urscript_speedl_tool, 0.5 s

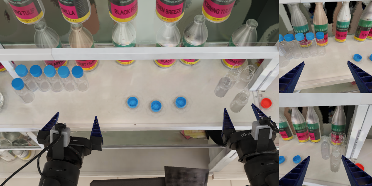R 273 892 317, -17 21 96, 99 1 17, 77. L -172 905 298, 10 26 96, 99 1 -11, 103. Camera 1013, 0 93 38, 100 0 0

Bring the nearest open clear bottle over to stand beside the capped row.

speedl(in_tool([-0.004, 0.045, 0.001, -0.09, 0.07, -0.01]), a=5) # right
rq_move(146) # right
speedl(in_tool([0.000, 0.000, 0.000, 0.00, 0.00, 0.00]), a=5) # left
rq_move(0) # left
